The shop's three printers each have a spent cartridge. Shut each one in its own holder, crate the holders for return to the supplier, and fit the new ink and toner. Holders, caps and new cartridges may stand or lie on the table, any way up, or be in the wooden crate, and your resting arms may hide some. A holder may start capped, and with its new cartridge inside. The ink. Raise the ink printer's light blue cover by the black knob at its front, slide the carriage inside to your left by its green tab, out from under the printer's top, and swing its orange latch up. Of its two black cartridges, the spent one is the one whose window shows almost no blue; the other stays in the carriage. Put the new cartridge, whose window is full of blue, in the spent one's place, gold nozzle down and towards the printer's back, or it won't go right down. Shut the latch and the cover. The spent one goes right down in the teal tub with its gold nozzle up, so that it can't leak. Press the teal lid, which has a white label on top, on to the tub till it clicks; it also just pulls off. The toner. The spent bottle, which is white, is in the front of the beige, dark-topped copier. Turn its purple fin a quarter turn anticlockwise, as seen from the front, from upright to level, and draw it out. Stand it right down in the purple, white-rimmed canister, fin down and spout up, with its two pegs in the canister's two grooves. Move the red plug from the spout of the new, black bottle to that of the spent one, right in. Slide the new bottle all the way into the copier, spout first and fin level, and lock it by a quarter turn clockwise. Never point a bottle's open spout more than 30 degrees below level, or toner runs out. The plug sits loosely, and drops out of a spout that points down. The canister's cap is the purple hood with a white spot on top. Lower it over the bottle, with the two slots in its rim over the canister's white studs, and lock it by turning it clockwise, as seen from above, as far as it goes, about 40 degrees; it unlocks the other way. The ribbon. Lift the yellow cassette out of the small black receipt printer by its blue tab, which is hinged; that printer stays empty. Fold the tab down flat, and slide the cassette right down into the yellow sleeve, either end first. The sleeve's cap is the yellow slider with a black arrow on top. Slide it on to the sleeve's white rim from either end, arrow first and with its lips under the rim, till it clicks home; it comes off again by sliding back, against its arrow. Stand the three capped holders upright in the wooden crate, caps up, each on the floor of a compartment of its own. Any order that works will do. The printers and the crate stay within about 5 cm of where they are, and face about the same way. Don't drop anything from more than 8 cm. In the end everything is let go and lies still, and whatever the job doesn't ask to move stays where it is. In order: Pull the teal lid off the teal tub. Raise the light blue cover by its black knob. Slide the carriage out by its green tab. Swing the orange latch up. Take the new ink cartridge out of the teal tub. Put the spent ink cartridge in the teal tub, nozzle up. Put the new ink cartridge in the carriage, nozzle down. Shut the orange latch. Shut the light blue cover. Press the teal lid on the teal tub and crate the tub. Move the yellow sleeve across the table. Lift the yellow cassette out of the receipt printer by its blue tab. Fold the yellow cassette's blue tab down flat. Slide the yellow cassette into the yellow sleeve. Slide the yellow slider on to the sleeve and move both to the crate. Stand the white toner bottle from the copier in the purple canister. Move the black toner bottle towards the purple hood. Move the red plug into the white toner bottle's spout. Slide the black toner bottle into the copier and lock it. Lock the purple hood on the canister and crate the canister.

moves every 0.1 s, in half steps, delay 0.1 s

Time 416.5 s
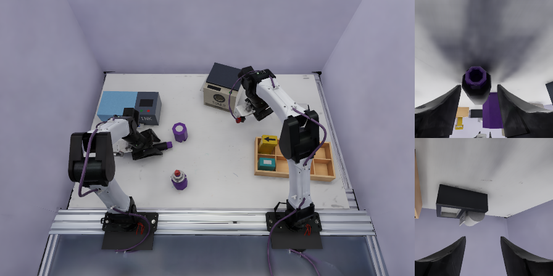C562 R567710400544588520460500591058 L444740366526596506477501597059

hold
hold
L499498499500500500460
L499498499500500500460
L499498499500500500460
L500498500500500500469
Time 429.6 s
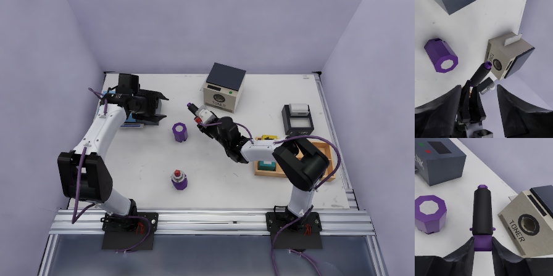C562 R494715386445526579570463561028 L454696389530580552517442580059

R523518503498544516490 L407510486508492514500
R522516506497542514490 L411510487508492514500
R521514505497546517490 L438514487505496509500
R520510509498552521490 L466514491503500506500
R517504512499556523490 L489518494
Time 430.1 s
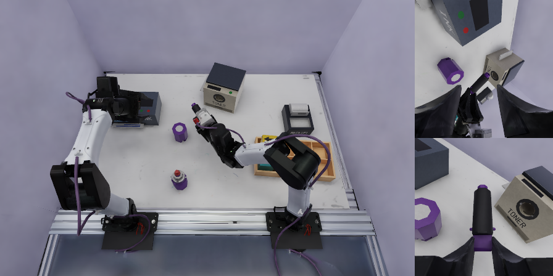C562 R495719386461525589583469546028 L438694388521578559516438577059

R515502510501558524490 L496520493
R520504509501560524490 L497520494
R524510508498562524490 L497520494
R524520505495562521490 L497518494
R527526502492562518490 L500510497
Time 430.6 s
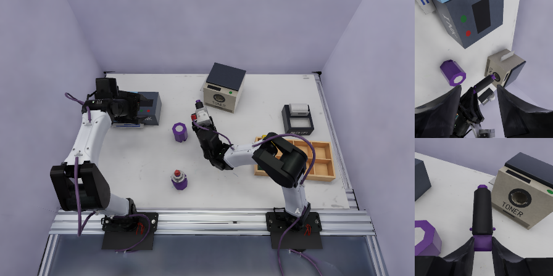C562 R493719387484520597597483519028 L437695387520579558517439577059

R527532499490562515490
R528536495488562514490
R535534497491562511490
R543534496494562508490
R551528502496550501490
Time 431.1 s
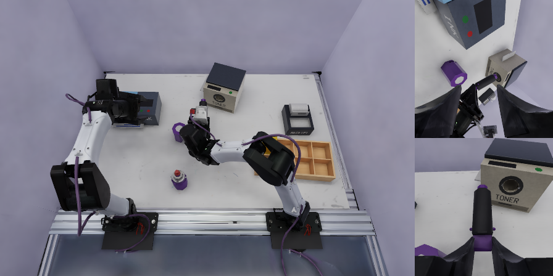C562 R491721389511523597599499489028 L437696387521579558518438577059

R555524506497538494490
R555518509498528489490
R551512513498522489490
R546508517499520490490
R548506518500518489490
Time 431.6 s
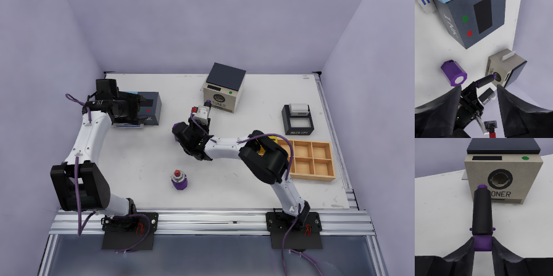C562 R493723390524525594597504475028 L437696387521578558517438577059

R548506518500518489490
R543508517500516489490
R536506512500514489490
R535504508500514489490
R531502504500512489490
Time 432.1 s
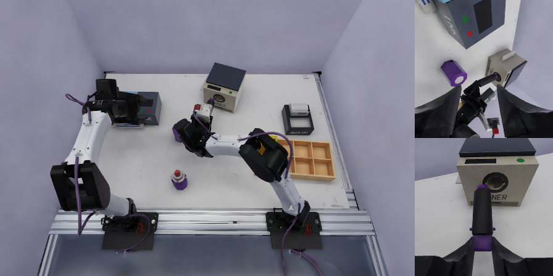C562 R496723393527525593596504471028 L437696387521578558517438577059

R531502504500512489490
R532504502500512489490
R532504502500512489490
R528504501499510490490
R521504502497506491490
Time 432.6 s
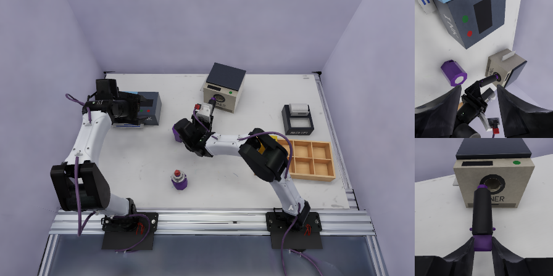C562 R498723393530524592595503468028 L437696387521578558517438577059

R511504500497504494490
R504502499
hold
hold
hold
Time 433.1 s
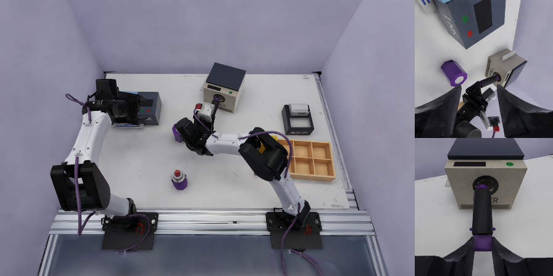C562 R500723393534523591594499465028 L437696387521578558517438577059

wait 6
R503498497
R509496497499502501490
R510496496
R510496496
R506494497
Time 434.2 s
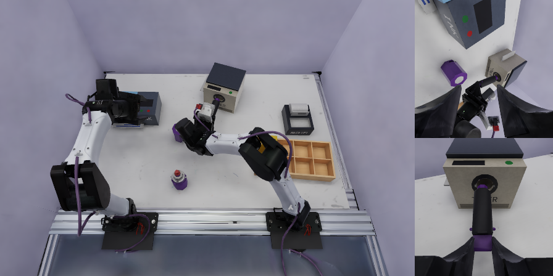C562 R501724393534524591594499465028 L437696387521578558517438577059

R506492497
R506492500
R504492499
R504492499
R504492499
